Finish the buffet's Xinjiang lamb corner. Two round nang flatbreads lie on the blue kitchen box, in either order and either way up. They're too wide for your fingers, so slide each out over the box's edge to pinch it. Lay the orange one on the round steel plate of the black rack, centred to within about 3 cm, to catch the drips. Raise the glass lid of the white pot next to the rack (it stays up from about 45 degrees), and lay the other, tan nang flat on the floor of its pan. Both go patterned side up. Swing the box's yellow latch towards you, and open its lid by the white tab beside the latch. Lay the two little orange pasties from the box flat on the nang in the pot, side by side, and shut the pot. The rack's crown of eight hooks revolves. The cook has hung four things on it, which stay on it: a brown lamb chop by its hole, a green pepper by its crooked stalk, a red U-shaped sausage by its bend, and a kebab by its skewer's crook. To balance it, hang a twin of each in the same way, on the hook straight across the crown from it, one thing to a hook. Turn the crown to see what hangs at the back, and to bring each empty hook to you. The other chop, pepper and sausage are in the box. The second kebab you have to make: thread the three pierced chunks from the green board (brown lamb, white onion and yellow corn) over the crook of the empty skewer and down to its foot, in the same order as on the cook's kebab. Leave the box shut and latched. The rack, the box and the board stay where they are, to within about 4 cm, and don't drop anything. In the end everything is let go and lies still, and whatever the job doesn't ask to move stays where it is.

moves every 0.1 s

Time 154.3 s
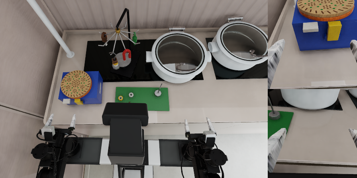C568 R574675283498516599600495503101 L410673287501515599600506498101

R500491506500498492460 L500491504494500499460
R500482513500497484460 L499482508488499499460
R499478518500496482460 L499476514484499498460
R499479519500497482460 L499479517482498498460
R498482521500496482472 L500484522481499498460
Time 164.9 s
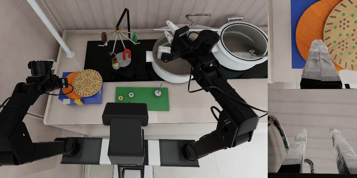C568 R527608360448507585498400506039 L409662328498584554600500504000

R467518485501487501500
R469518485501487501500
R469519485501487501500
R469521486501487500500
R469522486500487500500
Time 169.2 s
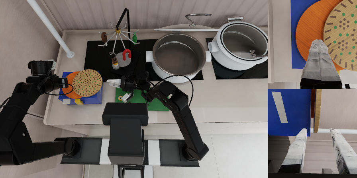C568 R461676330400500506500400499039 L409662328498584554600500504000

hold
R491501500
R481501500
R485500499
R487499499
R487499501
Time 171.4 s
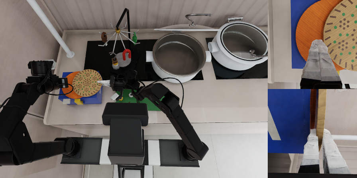C568 R447676331400500505500400499009 L409662328498584554600500504000

R500500500500500500493
R500500500500500500493
R501500500500500500493
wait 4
R502495500
R503490500
R510487500
R517485500
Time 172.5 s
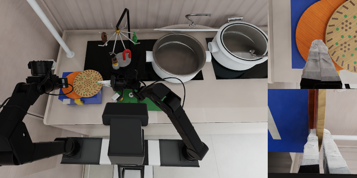C568 R449675330400502504498400500009 L409662328498584554600500504000

R527482499
R534480497
R532481496
R531482493 L488508501499500500500
R532482489 L476516501498500500500
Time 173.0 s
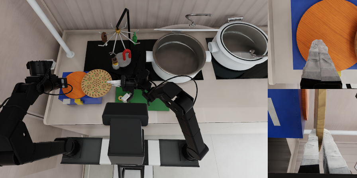C568 R463669327400502505498400500009 L407663328500584555600500501000

R530481489 L469519501497498500500
R531481490 L470521501496497500500
R533481489501501501493 L472520502496497500500
R536481488500502501493 L473521501496498500500
R524484493 L481515501497498500500
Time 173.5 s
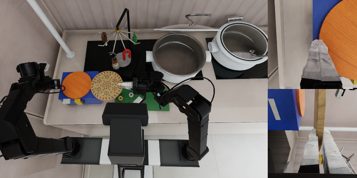C568 R478663321400502506498400501009 L395670329498585552600501502000

R524486495500505500493 L489514500498498499500
R530487496499508498493 L494514501
R537483495499509498493 L495516500
R524486497500506500493 L496512499
R525488499499508499493 L499510499
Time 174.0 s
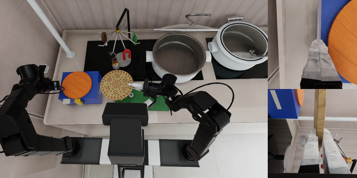C568 R491659319402505517495400504009 L393675330498586551600500503000

R531490501497513497493 L500510500
R532486500498512497493 L501509500
R531485501498513497493 L502508500
R535488503497517496493 L502505501
R524489502499511498493 L502504501
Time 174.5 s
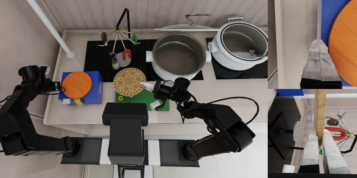C568 R506656320409515539489401513009 L393677330499586552600500503000

R523488502499511498493 L505503501
R528491505496515496493 L508503501
R533486506496518496493 L515503501
R532484506498518496493 L521502501
R531485507498519496493 L526501501
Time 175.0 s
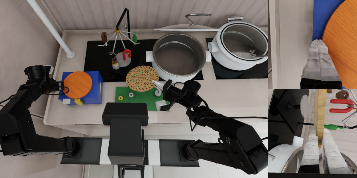C568 R520655322425528560485404526009 L397678330497586550600500506000

R530486507497519496493 L528500501
R530485508497518496493 L528500501
R530485509498518496493 L528500501
R530485510498518496493 L528501501
R530486510497518496493 L528501501
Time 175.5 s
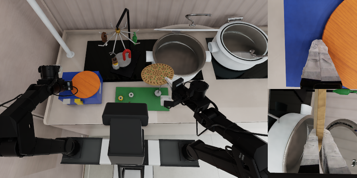C568 R535653326451541577486409539009 L408677330497586551600500506000

R531486513497518496493 L521501501
R531486515498518496493 L515501501
R532488518498519496493 L508500501
R532491521497518496493 L505499500
R520493516498511498493 L503500500
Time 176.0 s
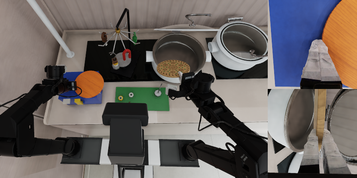C568 R551651333480551584491414550009 L412678330498586551600500504000

R518495519499509498493 L502495500
R522496525499511498493 L501491500
R526498530499512497493 L500488502
R519500533500508498493 L499488500
R514502536501504500493 L499489498500500500500
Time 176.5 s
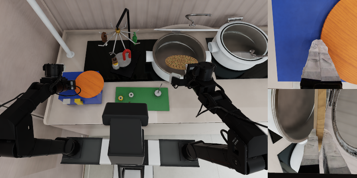C568 R560653344494554584495416554009 L413674329498587550600500503000

R513503539501503500493 L499489497
R510501527 L500491500
R508501527 L502494496
R507501532503500501493 L503496492
R510505539503501501493 L504496489499500500500
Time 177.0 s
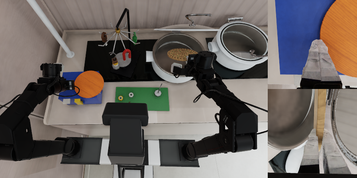C568 R565656359495555584496416555009 L413671327499587550600500504000

R507504526 L504498492
R504508521 L508500483499501500500
R500511522 L512502472498500500500
R500518525 L515502464
R500524525 L517500463498502500500
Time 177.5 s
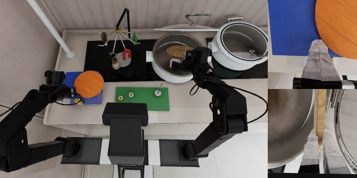C568 R566665369496555584497416554009 L416672317497589546600500506000

R500523524 L517500464498503499500
R500519521 L516500468499503499500
R500510515 L511500479
R500507513 L507499490500503500500
R500504513 L503499497
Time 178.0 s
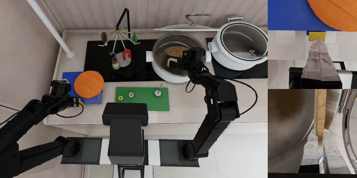C568 R566675376496555583497416555009 L421673306499590544600500504000

R500505512
R500505510
R501502509
R501499508
R501499508
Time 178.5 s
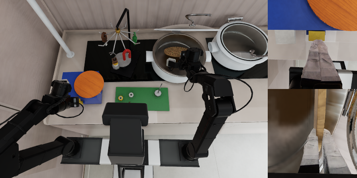C568 R566679379496555583497417555009 L421673306499590544600500503000

R500499508
R500500508
R500500507
R501499505
R501498503
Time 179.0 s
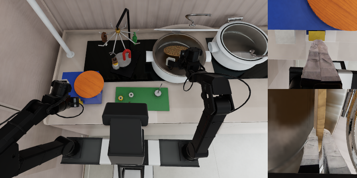C568 R565680381496554584497416554009 L421673306499590544600500503000

R501498502
R501498502
R501498502
R501498502
R500498501
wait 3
R500499500500500500540
R500499500500500500540
R500500500500500500540
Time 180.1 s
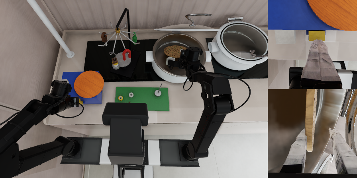C568 R566680382496553584497415553043 L421673306499590544600500503000

R500501500500500500540
R500501499500500500540
R500501499500500500526
R500501499499500500510
hold
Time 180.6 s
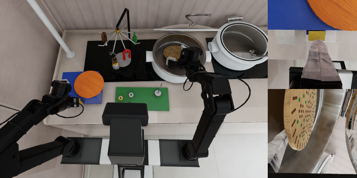C568 R566680382496554584497416553090 L421673306499590544600500503000

hold
hold
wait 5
R500503494495500499500
R501507488491500499500
R501505488491500499500
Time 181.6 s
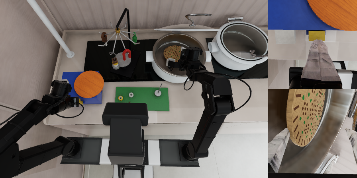C568 R566682379496561580496420560090 L421673306499590544600500503000

R501502490493500500500
R500499493495500500500
R500498495496500500500
R500489496
R500479495
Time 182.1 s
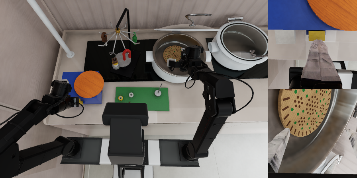C568 R566680376496566575496425566090 L421673306499590544600500503000

R498465495
R497457494501499500500
R488461491503495502500
R478469489505492504500
R469483486506489504500
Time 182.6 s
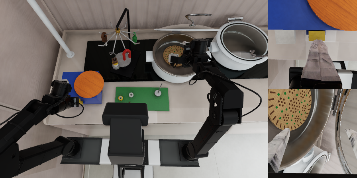C568 R561662372489561578494421561090 L421673306499590544600500503000

R465493484506488505500
R470499485504490504500
R471499486505490504500
R467497485506488505500
R471499486505489504500
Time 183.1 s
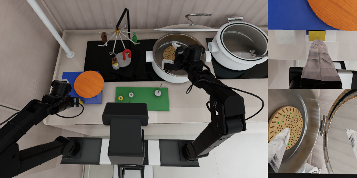C568 R545658366469550581491414550090 L421673306499590544600500503000

R471499486505490504500
R468498485506489504500
R470499485504489504500
R471499485504489504500
R468499485506488504500
